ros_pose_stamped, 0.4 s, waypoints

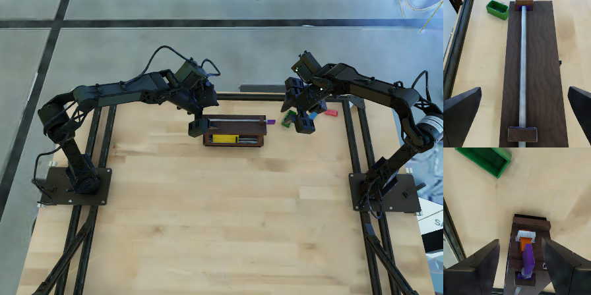R 221 -178 124, -3 46 -89, -99 -14 -4, 39. L 202 52 150, 3 -66 -75, -100 -1 -3, 79. Camera -311 15 1023, 42 1 -91, 2 -100 0
right_pose: {position: {x: 0.2209, y: -0.1780, z: 0.1236}, orientation: {x: -0.738, y: 0.632, z: 0.164, w: 0.169}}
right_gripper: {position: 0.0387}
left_pose: {position: {x: 0.2020, y: 0.0518, z: 0.1497}, orientation: {x: 0.663, y: -0.661, z: 0.260, w: 0.237}}
left_gripper: {position: 0.0793}

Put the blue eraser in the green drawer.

right_pose: {position: {x: 0.2631, y: -0.2546, z: 0.0788}, orientation: {x: -0.903, y: 0.421, z: -0.053, w: 0.058}}
right_gripper: {position: 0.0400}
left_pose: {position: {x: 0.1999, y: 0.1677, z: 0.1581}, orientation: {x: 0.686, y: -0.682, z: 0.197, w: 0.163}}
left_gripper: {position: 0.0798}
